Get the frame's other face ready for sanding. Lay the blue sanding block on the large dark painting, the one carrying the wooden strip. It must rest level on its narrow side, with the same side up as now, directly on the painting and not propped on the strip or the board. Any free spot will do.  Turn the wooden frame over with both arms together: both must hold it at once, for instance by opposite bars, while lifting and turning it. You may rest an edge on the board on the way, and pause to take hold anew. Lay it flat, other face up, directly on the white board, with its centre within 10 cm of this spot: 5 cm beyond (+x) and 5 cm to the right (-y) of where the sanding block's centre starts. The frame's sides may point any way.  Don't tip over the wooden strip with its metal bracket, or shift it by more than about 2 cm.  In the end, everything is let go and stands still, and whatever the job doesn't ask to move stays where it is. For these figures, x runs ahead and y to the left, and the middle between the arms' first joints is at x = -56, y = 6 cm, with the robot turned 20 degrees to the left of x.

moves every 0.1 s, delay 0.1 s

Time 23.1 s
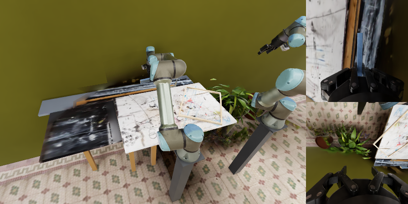C541 R721626548483587546406499467087 L496715582501600499465501594017

L499536513500505501490
L500533503
L500529502
L500516500
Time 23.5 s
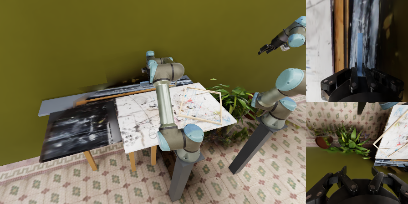C541 R721626548483587546406499467087 L496727586500600500469500595017

L501507500
hold
hold
hold
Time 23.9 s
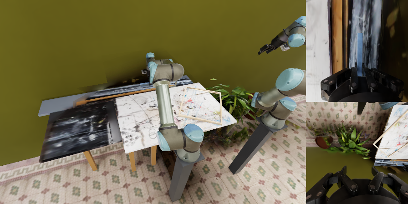C541 R721626548483587546406499467087 L496729586500600499469500595017

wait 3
L500504500
L500509500
L500512500
L500513499
L500509499500500499522
L500506499500500499522
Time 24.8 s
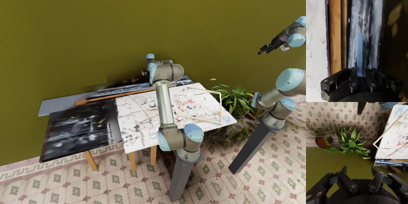C541 R721626548483587546406499467087 L496732586500600500469500595017

L500504499499500500522
L499504499499500500512
L499503499
L500502499
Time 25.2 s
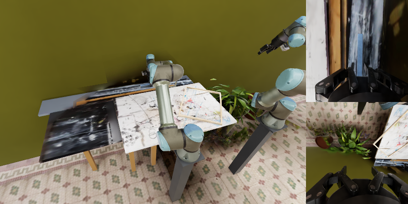C541 R721626548483587546406499467087 L496733586500600499469500595039

L499502499
L499502499
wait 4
R492511495495502500500 L500488500
R484522491490504500500 L500475500
R473536485484506500500 L502454500
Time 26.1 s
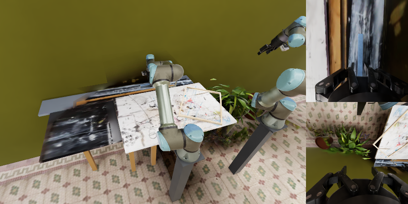C541 R718630547484589542405497469087 L496731585500600499469501595039

R470542483482508500500 L503442500
R465548479479509499500 L514436492496493505500
R464550479478509499500 L524437486492486509500
R462551478477509499492 L541453476489482512507
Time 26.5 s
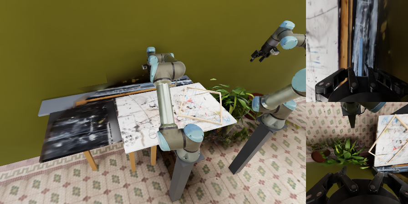C541 R708643541487596523402492479087 L499713583498600496465503594039

R462551478477509500492 L550468470489482512507
R462551477477510500485 L559489464489482512512
R462551477477509500493 L559499463489481512506
R462552477476510499487 L560506463488482512511
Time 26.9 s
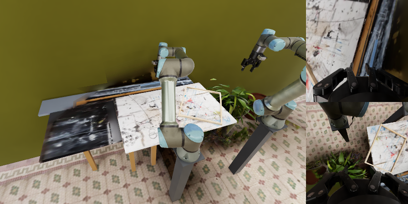C541 R693664532489599493401488496072 L519704571484596477441509580052

R461551477476509499493 L560506463488482512506
R462551478477510499490 L560506463488482512509
R462550478478509500500 L560508463489482512500
R463549478478509500500 L559507464489482512500
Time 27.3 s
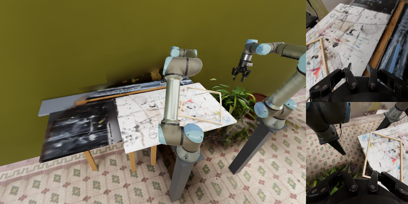C541 R679683524487593466401490511062 L541706557478588458422510562062

R464547479478509500500 L558510464489482512500
R466543480479508499500 L554509467489483511500
R469541481481508499500 L551507470490485510500
R472536483484506499500 L545506473491487508500
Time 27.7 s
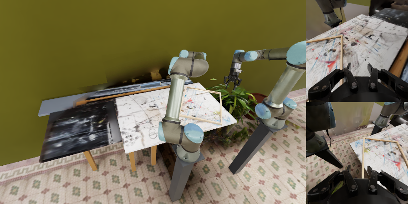C541 R668697518483583446403495522062 L559709546476579444411506545062

R474533486485506500500 L542506475492488508500
R477529488489504500500 L536505479494491506500
R479526490492504500500 L532504481496494504500
R488516493496502500500 L518502489498497502500
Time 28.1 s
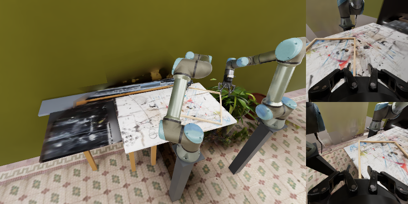C541 R658709513479572434404499529062 L573712537478571433405501532062

R495507496 L508500495
L501498501
hold
hold
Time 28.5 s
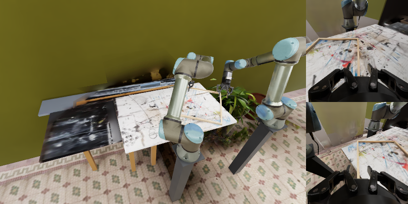C541 R656711511478570432405500530062 L577712535479570432405500530062

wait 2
R497510491 L498509490
R494519483 L495518481
R492526476 L493524474
R492526476500499500500 L493522476
R493523477500499500489 L494521477501499499489
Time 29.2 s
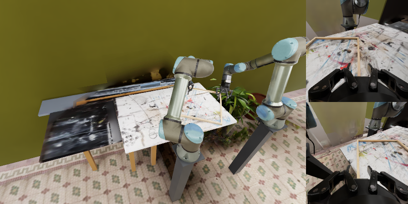C541 R654718506478570432405500530062 L575719528478570432405500530062

R494521480500499500489 L495518480501499499489
R496516485500500500473 L496514485501500500473
R496513487500500500483 L496511488500500500483
R498507492500500500460 L497506493500500500460
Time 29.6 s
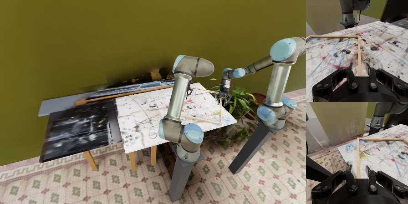C541 R652726498479570432404500530034 L573726521479570432405500530033

R499504496500500499465 L499502496500500500466
R500501499500500499467 L499499500500500500468
R500501499500500500484 L500499500500500500485
R500500499500500500488 L500499500500500500487
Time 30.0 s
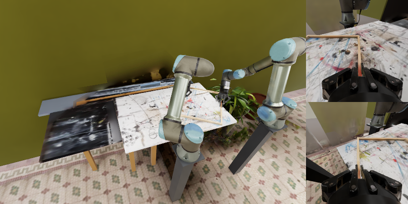C541 R652726497479571432405500530012 L572727520479570432404500530012

R500500500500500500488 L499499500500500500487
R500500500500500500488 L499499500500500500487
hold
R499489500502499499490 L499488499502499499490
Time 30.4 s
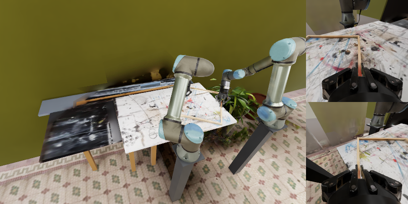C541 R652726497479570432405500530012 L572727520479570432404500530012

R498478500503499499490 L499477498503499499490
R493465501510497497490 L492464492510497497490
R487461502516495496490 L485461488516495496490
R478458501521494495490 L475458482521493495490
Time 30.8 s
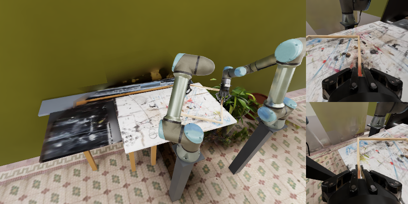C541 R650716497484578439404500527012 L570717518483577439404500527012

R473459500521493495490 L470459481521493495490
R468460498521494496490 L466461479521493495490
R466461498522493496490 L464461479522494495490
R465463497522494497490 L463463479522494496490
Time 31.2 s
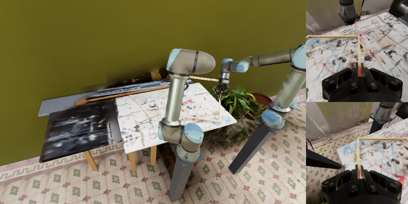C541 R641704497492590458402500519012 L559704512492590458402500519012

R464463498522493497490 L463464478522494497490
R464465497522494498490 L464466479522493498490
R464466498522493498490 L463467478522493498490
R464468497522493499490 L464469479522493498490
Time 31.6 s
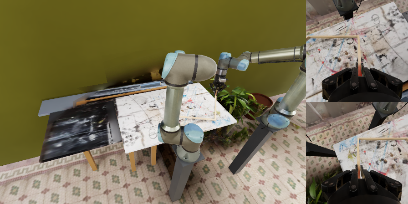C541 R628691496498599484401500511012 L546691504497599484401499511012

R464470498522493499490 L464471479522494498490
R464474497522494500490 L465474479522494499490
R464475498522494500490 L464475479522493499490
R463478498522494500490 L464478479521493500490
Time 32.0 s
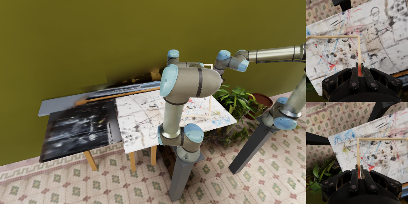C541 R614680495500599515400499501012 L531680495500599515400499501012

R463479498522493500490 L464480479521493500490
R463483497522493501490 L465483479521494501490
R463484497522493502490 L465485479522494502490
R463488498521494503490 L466488479522494502490
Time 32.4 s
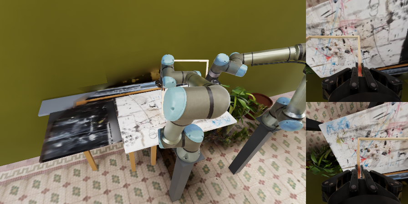C541 R600673495496591542400500492012 L518673488496591541400499493012

R464490499521494503490 L467490480522493503490
R469496500521494503490 L472496481522493503490
R473501501522493503490 L476501483521493503490
R483509501515495502490 L486510488515496502490
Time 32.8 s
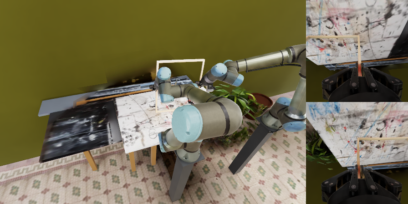C541 R588671495489576564401499484012 L507671481489576564401499484012

R490515501509497501490 L492515493508498501490
R498512500 L499512498
R499506499 L500505499
hold
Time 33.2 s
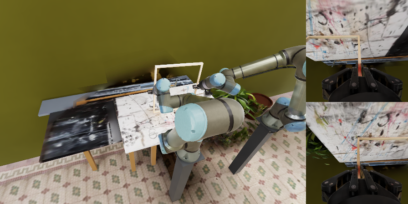C541 R586675495487571570402500482012 L505675480487571569402499482012

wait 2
R500503499 L501503500
R500506500 L501507500
R500505500500500500540 L500506500
R500501499500500500540 L500503500
R500498499500500500540
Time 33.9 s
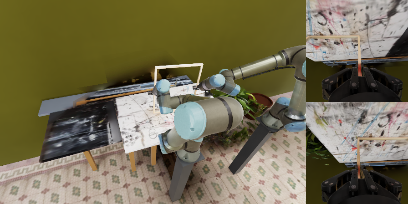C541 R586676495487571570402500482018 L505677480487571569402499482012

R500497498500500500528
R502487490496500500515
R504478481493500499500
R516473477483500498500
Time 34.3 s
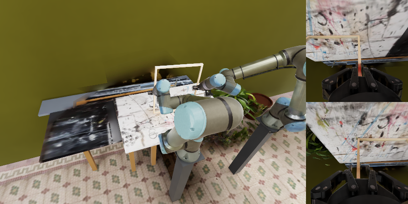C541 R587674493487573568402500482052 L505677480487571569402499482012

R527476479477500496500
R542484492471500496500
R547493502472500495500
R547498519471500495500
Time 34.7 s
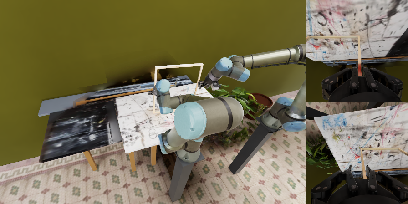C541 R597667486491590544402500481052 L505677480487571569402499482012

R541498526472500495500
R524495539471500495500
R510494545472500495500
R489493547471500495500
